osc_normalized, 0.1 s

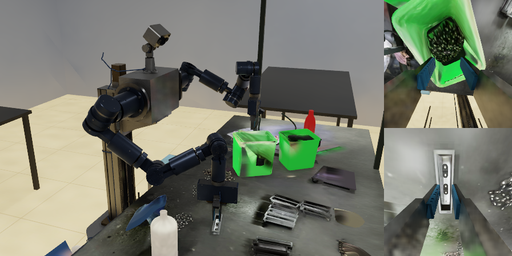R 524 -290 49, -1 0 -100, -98 -22 1, 19. L 519 271 262, 1 0 -100, 12 -99 1, 41. Base. Camera 940 -1519 911, -37 86 -34, 92 39 0

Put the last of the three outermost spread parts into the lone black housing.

[-0.003, 0.025, 0.006, 0.004, -0.006, -0.009, 0.59, 0.000, 0.000, 0.000, 0.000, 0.000, 0.000, 0.13, 0.000, 0.000, 0.000]
